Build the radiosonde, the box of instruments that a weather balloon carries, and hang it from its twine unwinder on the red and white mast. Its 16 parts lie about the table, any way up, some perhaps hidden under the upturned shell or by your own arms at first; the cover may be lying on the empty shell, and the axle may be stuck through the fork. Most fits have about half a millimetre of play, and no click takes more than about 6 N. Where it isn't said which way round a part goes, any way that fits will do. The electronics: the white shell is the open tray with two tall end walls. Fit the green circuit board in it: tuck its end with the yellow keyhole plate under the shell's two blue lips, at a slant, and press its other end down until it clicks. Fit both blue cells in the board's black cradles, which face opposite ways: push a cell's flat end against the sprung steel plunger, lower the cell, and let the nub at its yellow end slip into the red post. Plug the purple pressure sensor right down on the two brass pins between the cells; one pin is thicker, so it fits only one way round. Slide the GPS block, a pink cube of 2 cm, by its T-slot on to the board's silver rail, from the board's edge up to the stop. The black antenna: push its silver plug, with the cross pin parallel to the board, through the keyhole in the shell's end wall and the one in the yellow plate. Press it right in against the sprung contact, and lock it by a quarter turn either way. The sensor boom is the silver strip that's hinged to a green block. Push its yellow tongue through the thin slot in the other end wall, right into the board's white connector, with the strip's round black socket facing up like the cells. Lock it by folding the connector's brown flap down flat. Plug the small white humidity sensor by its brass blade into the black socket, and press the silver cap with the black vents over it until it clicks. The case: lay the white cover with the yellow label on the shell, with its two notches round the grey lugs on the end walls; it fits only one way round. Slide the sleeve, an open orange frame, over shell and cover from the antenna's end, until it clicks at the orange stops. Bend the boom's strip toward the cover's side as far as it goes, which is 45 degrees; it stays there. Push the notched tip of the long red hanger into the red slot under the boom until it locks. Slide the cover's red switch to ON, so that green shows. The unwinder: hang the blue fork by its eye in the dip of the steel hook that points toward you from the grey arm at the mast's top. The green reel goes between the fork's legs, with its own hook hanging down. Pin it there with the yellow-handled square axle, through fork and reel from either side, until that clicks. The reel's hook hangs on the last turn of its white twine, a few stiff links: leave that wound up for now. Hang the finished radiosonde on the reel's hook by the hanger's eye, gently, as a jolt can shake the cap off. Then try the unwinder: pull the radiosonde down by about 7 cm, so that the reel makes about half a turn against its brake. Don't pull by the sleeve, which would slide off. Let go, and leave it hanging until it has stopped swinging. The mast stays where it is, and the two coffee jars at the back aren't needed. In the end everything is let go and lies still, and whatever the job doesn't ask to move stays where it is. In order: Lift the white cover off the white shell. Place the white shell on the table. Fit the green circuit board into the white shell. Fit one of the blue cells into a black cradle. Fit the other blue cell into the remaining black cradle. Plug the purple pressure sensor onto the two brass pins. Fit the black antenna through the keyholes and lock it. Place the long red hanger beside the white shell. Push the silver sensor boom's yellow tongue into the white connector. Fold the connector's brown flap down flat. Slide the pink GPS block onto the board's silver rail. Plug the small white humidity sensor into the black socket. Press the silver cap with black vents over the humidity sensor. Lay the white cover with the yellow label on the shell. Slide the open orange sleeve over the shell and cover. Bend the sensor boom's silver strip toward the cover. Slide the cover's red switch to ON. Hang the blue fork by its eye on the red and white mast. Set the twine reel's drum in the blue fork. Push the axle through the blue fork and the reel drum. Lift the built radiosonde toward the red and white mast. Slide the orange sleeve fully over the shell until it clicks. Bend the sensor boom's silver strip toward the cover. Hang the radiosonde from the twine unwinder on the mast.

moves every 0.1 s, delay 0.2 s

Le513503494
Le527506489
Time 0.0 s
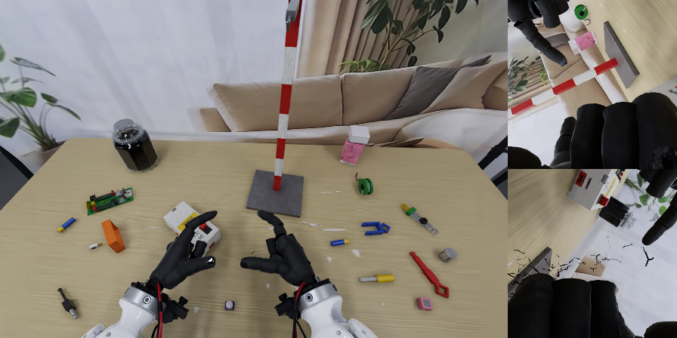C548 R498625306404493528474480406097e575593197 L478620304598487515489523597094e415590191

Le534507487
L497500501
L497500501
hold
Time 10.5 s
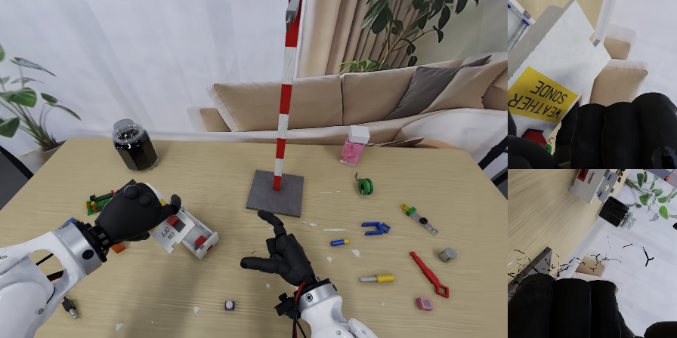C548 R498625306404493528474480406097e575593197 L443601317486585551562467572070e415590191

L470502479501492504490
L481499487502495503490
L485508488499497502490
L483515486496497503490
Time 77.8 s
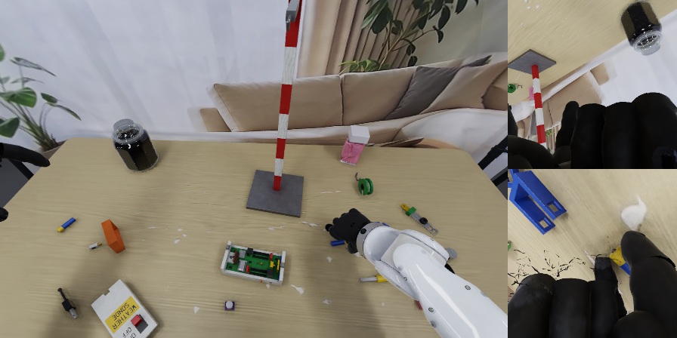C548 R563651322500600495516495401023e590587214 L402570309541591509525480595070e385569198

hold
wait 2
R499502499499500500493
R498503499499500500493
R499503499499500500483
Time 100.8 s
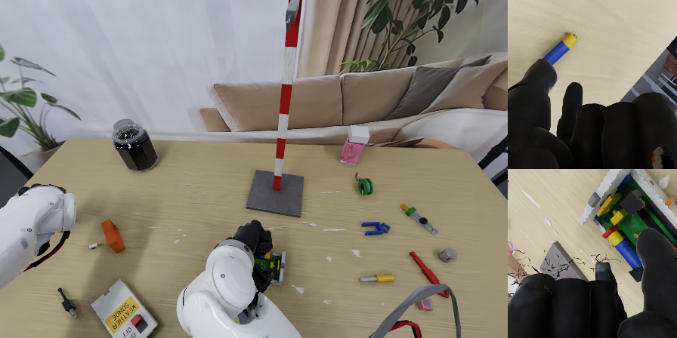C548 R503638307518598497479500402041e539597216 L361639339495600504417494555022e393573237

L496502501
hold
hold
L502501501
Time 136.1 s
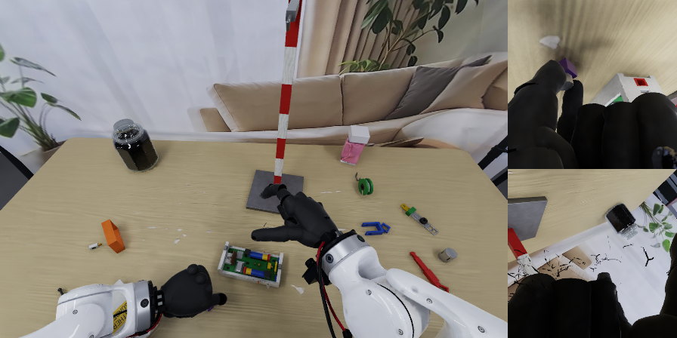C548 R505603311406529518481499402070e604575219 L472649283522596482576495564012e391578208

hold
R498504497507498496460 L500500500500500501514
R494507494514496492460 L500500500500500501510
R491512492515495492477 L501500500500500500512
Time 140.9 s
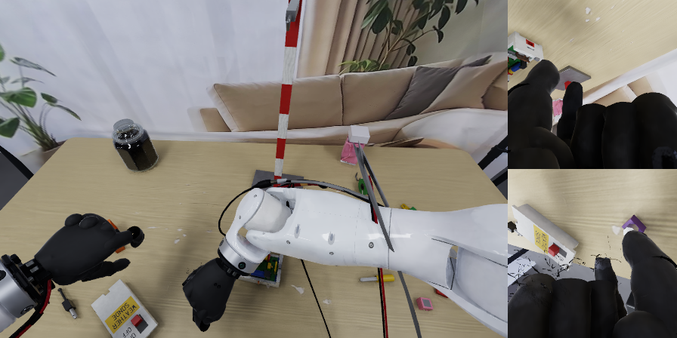C548 R472637284495600499578504563025e567561271 L439606296541591508527480594019e377551188

hold
hold
hold
hold
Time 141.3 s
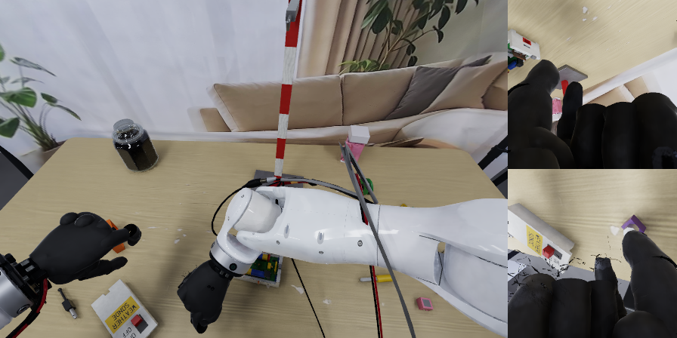C548 R471638283500600500577500564025e564560272 L438605296541591509525480595019e378551187

R501510501
R501518501500501500500
R501520499499502500500
R500517498
R500514499
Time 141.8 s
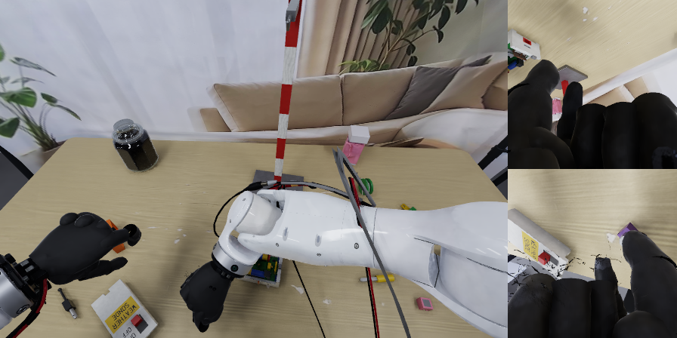C548 R471642284500600501578500563025e563561271 L438605296541591509525480595019e378551187

R500511499
R500509499499501500500
R500507498
R500507497500500500494
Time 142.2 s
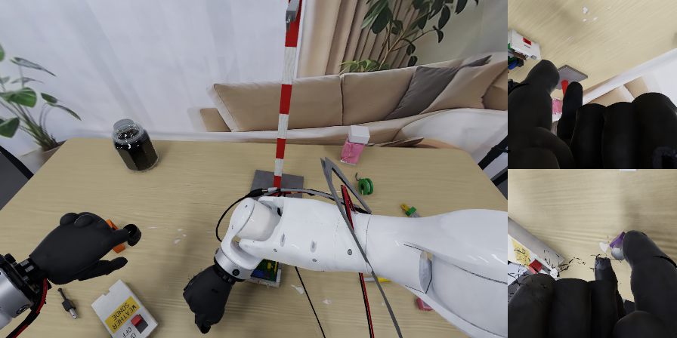C548 R471647284500600500578500562025e561563271 L438605296541591509525480595019e378551187

R500508497500500500494
R500508497
R500506498500500500485
R500503499500500500484
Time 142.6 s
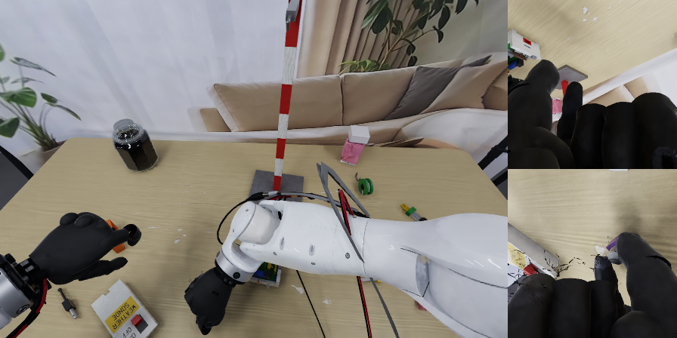C548 R471649284500600500579500562018e561564270 L438605296541591509525480595019e378551187

R500501499500500500492
R500501499500500500492
R500501499500500500492
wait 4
R500487499 L503502500501501499540
R500472499 L505504500502501498540
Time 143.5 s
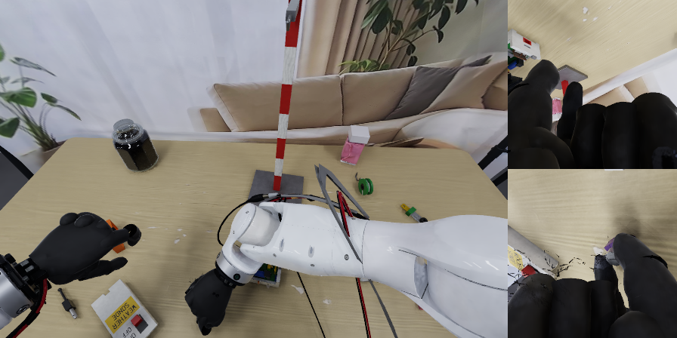C548 R471650284499600500579500562014e561564270 L438605296541591509525480595019e378551187

R501464504504503504492 L506506500501500498529
R504466508507507509492 L506506501501500498512
R509477507508509511492 L507505501502501497505
R508484505509511512492 L506506501502501497500
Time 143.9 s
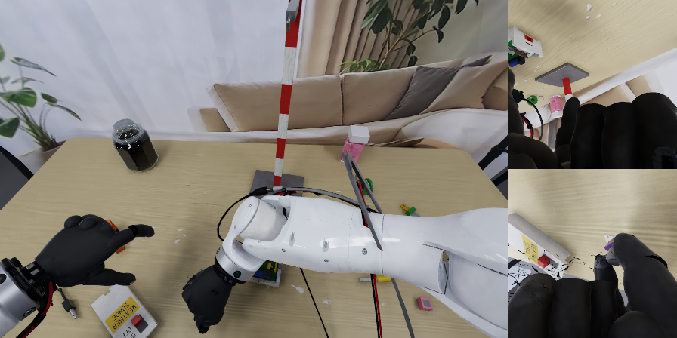C548 R472641284497600504581500559014e568562269 L441606296544589510525478594065e378552187

R508490503508513512492 L506506500
R508490503507513512492 L506506500501500498500
R509492504506514511492 L507505501502500497500
R508492505506515510492 L506506501502500497500
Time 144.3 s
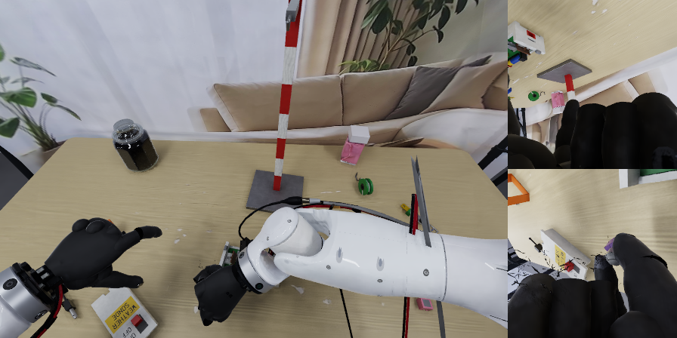C548 R476635287483597519589507545014e583564262 L443608296547588511524475594067e379554188

R508493504505516510492 L507506501
R507493503504516510492 L507506501501501498500
R508495503503516509492 L507505501502501497500
R508495504502517508492 L506506500502501497500
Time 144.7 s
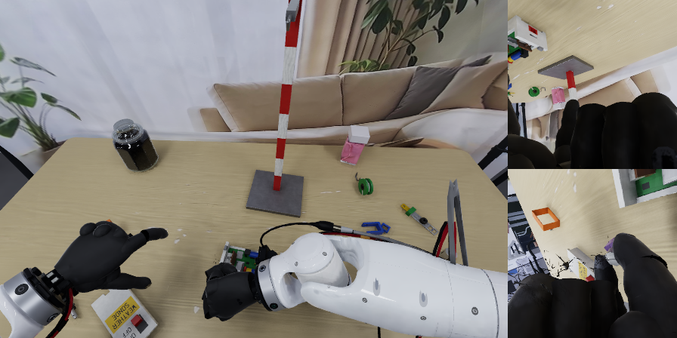C548 R479633290475591532595518525014e592567253 L446610296550586513523472593067e380557189

R507496504501518507492 L507506500
R507496504500518507492 L507506500501501498500
R506496503500517507492 L507505500501500497500
R507497504500518507492 L507506500501500497500
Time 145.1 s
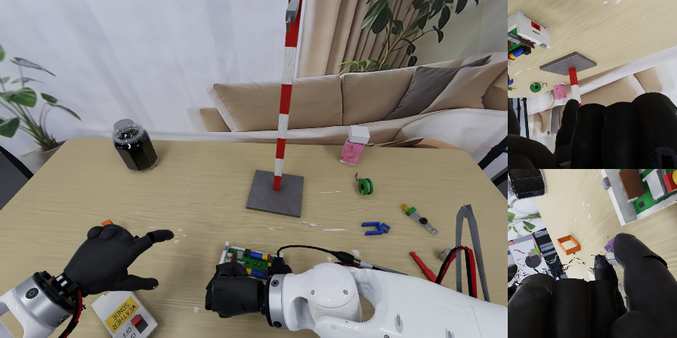C548 R482631292475587542596527501014e597570244 L449612297553583515523469592067e381560189

R506497504499518507492 L507506501502501498500
R506498504498518506492 L506506501502501498500
R505497504497518505492 L507506500501501497500
R504497504496518505492 L507506500501501497500
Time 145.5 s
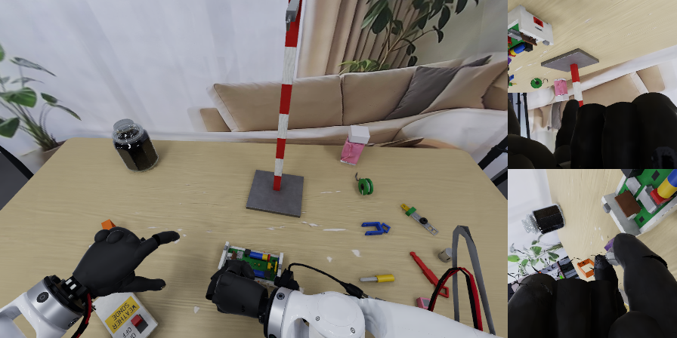C548 R486631295479585548590536476014e597574238 L451614297556581516522466591067e383563189

R504497504496518505492 L507506500502501498500
R505498504496518505492 L507506500502500498500
R504499504495518505492 L508506500501500498500
R504499505495518505492 L507506501501501498500
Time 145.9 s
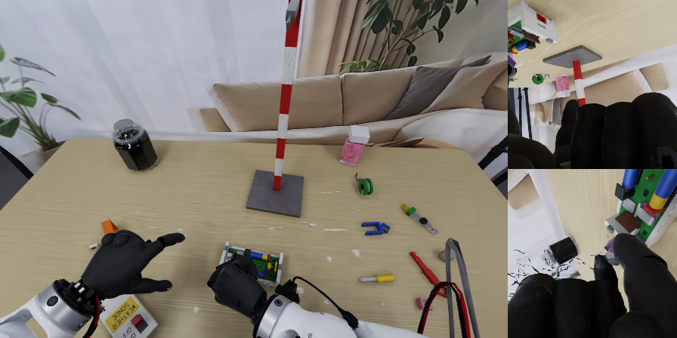C548 R489630296487587548578539451013e594579234 L454616297560578518521463591067e385567189

R504498505494517504492 L507505501502501497500
R504499505493517504492 L507506500502501497500
R504498506493518504492 L507506500
R504499506493517504492 L507506500501501498500
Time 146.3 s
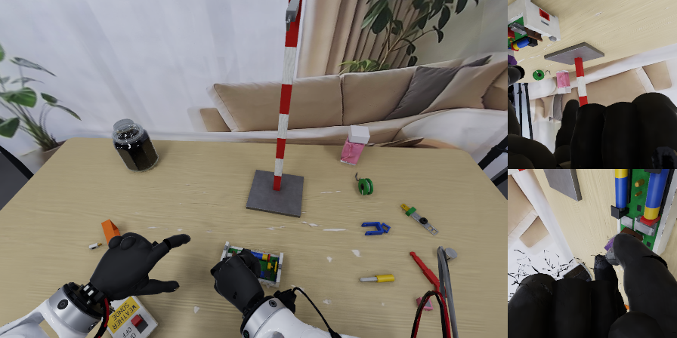C548 R491631298494590543560537430013e589584231 L456618297563576519520461590067e388570190

R505500506493517503492 L508506500501501497500
R506501506492517503492 L507507500501500497500
R504500506491517503492 L507506500502500498500
R505500507491517503492 L507506500502501498500
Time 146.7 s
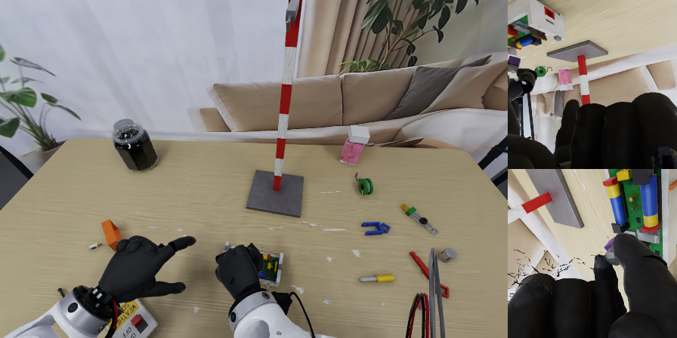C548 R494631300500594534539531413013e582588230 L459621297565573520519459589067e390573190

R504500507491517503492 L507505500501501498500
R505502507491517503492 L507506500501501498500
R505502507490516503492 L508506500502501497500
R506502507490516503492 L508506500502501497500
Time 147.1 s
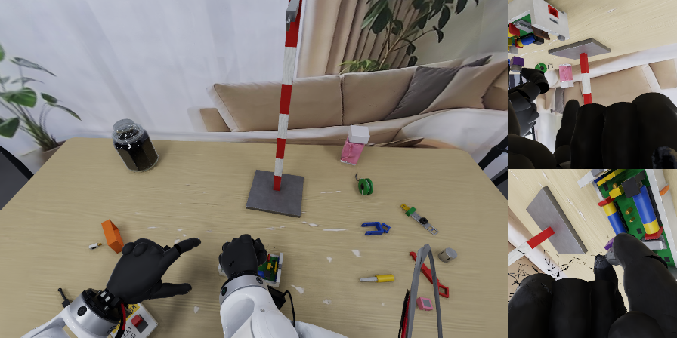C548 R496632302503598520515519403013e573592230 L462623297568570521518456588067e392575190

R506504509490516503492 L508506500
R505507509490516503492 L507506500501501498500
R504509507494510502492 L506504500
R501509505498504501492 L504504500501501499500
